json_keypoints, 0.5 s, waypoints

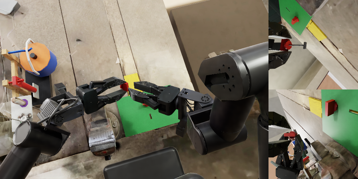R 393 -34 144, 59 69 -42, -52 72 46, 30. L 416 6 128, 20 -87 -45, 71 -18 68, 34. Camera 206 16 890, 24 -6 -97, -26 -97 0
{"right": {"points": [322.7, -116.6, 194.1, 406.2, -51.5, 132.4, 380.3, -15.8, 155.0]}, "left": {"points": [391.9, 110.2, 181.4, 435.4, 0.5, 146.5, 397.1, 10.5, 109.5]}}

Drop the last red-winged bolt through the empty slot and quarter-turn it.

{"right": {"points": [341.2, -94.9, 180.5, 424.6, -29.8, 118.6, 398.5, 6.3, 141.6]}, "left": {"points": [392.1, 110.2, 181.5, 423.4, 3.7, 134.8, 409.2, 7.4, 121.1]}}
